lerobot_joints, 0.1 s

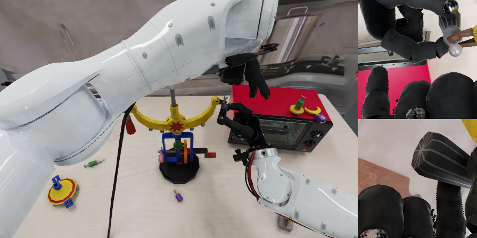R joints -56 -41 17 -89 21 -28 -55, 509 -132 285, 20 84 50, -97 22 1, 16, tips 0 -141 190, 4 -168 185, -4 -127 90, 6 -125 86, 10 -127 69. L joints 0 -100 -18 -55 17 42 -67, 483 -192 364, -51 -41 -76, 80 10 -59, 50, tips -41 127 192, -32 185 187, -11 134 94, -1 132 80, 10 126 67. Camera 95 -10 697, 69 2 -72, 0 -100 -3
{"right_j1.pos": -56.4, "right_j2.pos": -40.7, "right_j3.pos": 16.5, "right_j4.pos": -89.4, "right_j5.pos": 20.6, "right_j6.pos": -28.3, "right_j7.pos": -55.0, "right_grip.pos": 17, "right_thumb_x.pos": 0.3, "right_thumb_y.pos": -141.2, "right_thumb_z.pos": 190.1, "right_index_x.pos": 4.5, "right_index_y.pos": -168.0, "right_index_z.pos": 184.6, "right_middle_x.pos": -3.7, "right_middle_y.pos": -127.0, "right_middle_z.pos": 90.3, "right_ring_x.pos": 6.4, "right_ring_y.pos": -125.3, "right_ring_z.pos": 85.9, "right_little_x.pos": 10.3, "right_little_y.pos": -126.6, "right_little_z.pos": 69.4, "left_j1.pos": 0.2, "left_j2.pos": -99.9, "left_j3.pos": -17.6, "left_j4.pos": -54.8, "left_j5.pos": 17.4, "left_j6.pos": 42.4, "left_j7.pos": -67.2, "left_grip.pos": 55, "left_thumb_x.pos": -40.5, "left_thumb_y.pos": 127.3, "left_thumb_z.pos": 191.6, "left_index_x.pos": -31.6, "left_index_y.pos": 185.2, "left_index_z.pos": 187.1, "left_middle_x.pos": -11.0, "left_middle_y.pos": 134.0, "left_middle_z.pos": 94.4, "left_ring_x.pos": -1.3, "left_ring_y.pos": 131.7, "left_ring_z.pos": 79.6, "left_little_x.pos": 9.9, "left_little_y.pos": 125.5, "left_little_z.pos": 67.0}

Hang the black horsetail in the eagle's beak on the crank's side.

{"right_j1.pos": -56.4, "right_j2.pos": -41.1, "right_j3.pos": 16.5, "right_j4.pos": -89.6, "right_j5.pos": 20.4, "right_j6.pos": -27.6, "right_j7.pos": -55.3, "right_grip.pos": 0, "right_thumb_x.pos": 0.2, "right_thumb_y.pos": -141.3, "right_thumb_z.pos": 190.0, "right_index_x.pos": 4.4, "right_index_y.pos": -168.1, "right_index_z.pos": 184.7, "right_middle_x.pos": -3.8, "right_middle_y.pos": -127.0, "right_middle_z.pos": 90.2, "right_ring_x.pos": 6.3, "right_ring_y.pos": -125.3, "right_ring_z.pos": 85.8, "right_little_x.pos": 10.3, "right_little_y.pos": -126.6, "right_little_z.pos": 69.4, "left_j1.pos": 0.2, "left_j2.pos": -99.9, "left_j3.pos": -17.6, "left_j4.pos": -54.8, "left_j5.pos": 17.4, "left_j6.pos": 42.4, "left_j7.pos": -67.2, "left_grip.pos": 57, "left_thumb_x.pos": -40.3, "left_thumb_y.pos": 127.4, "left_thumb_z.pos": 191.6, "left_index_x.pos": -31.3, "left_index_y.pos": 184.9, "left_index_z.pos": 187.0, "left_middle_x.pos": -11.0, "left_middle_y.pos": 134.0, "left_middle_z.pos": 94.4, "left_ring_x.pos": -1.4, "left_ring_y.pos": 131.8, "left_ring_z.pos": 79.4, "left_little_x.pos": 9.9, "left_little_y.pos": 125.6, "left_little_z.pos": 67.0}
